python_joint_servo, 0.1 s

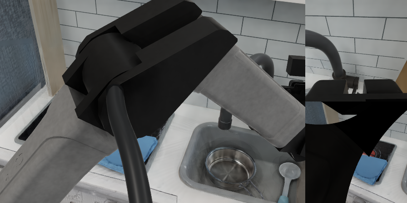R joints -49 135 91 10 -57 -28, 462 -337 129, 93 20 -30, 20 -98 -2, 3. Camera -118 -270 570, 76 26 -60, 32 -95 0
arm.servo_j([-0.863, 2.352, 1.589, 0.181, -0.995, -0.485])
arm.gripper.move(0.003)

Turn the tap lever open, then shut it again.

arm.servo_j([-0.894, 2.356, 1.554, 0.125, -1.076, -0.596])
arm.gripper.move(0.004)
